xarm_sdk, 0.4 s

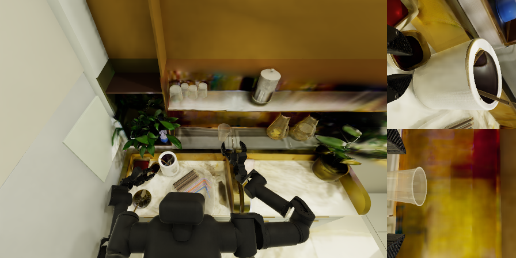R 569 -295 312, 100 8 1, 9 -100 0, 105. L 455 260 84, 62 -54 -57, -73 -66 -17, 28. Camera -99 -36 1255, 63 -1 -77, -1 -100 0
right.set_servo_cartesian([569.1, -295.4, 312.4, -9.8, -89.7, -165.3])
right.set_gripper_position(850)
left.set_servo_cartesian([455.2, 259.8, 84.4, -163.6, -53.5, -61.0])
left.set_gripper_position(226)

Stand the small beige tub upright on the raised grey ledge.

right.set_servo_cartesian([569.1, -295.1, 312.2, -14.0, -89.7, -161.2])
left.set_servo_cartesian([466.8, 245.5, 64.4, -165.7, -49.7, -63.7])
left.set_gripper_position(227)
